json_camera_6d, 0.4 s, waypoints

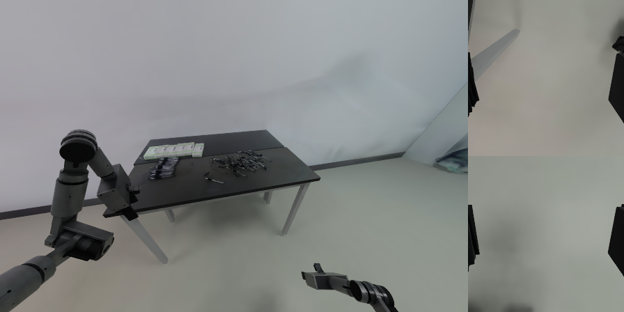R 396 607 663, -2 58 81, 100 2 1, 72. L -393 200 507, 0 82 57, 53 48 -70, 72. Base. Camera 588, -1 -82 -57
{"right": {"position": [0.396, 0.607, 0.663], "rotation": [0.012, -0.814, 0.581, 1.000, 0.021, 0.010], "gripper": 0.072}, "left": {"position": [-0.393, 0.200, 0.507], "rotation": [0.846, -0.306, 0.436, 0.533, 0.479, -0.698], "gripper": 0.072}, "base": [0.000, 0.000, 0.000]}

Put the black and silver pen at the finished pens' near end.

{"right": {"position": [0.396, 0.607, 0.663], "rotation": [0.012, -0.813, 0.582, 1.000, 0.021, 0.008], "gripper": 0.072}, "left": {"position": [-0.393, 0.200, 0.507], "rotation": [0.847, -0.305, 0.436, 0.532, 0.479, -0.698], "gripper": 0.072}, "base": [0.020, 0.000, -0.036]}
